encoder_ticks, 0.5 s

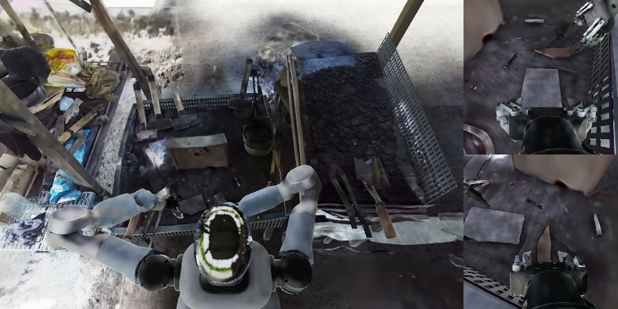R joints -153 -73 89 113 126 -1 63, 410 51 502, 48 18 -86, 47 -88 8, 60. L joints 136 20 -66 -104 -59 7 23, 405 229 491, 23 -54 -81, -91 -41 1, 103. Camera -143 -20 1816, 56 0 -83, 1 -100 0
304,1220,3059,3336,3480,2036,2761,60,3596,2280,1302,869,1378,2127,2305,103

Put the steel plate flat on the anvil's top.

311,1216,3047,3318,3479,2022,2731,60,3610,2299,1297,877,1373,2114,2291,103
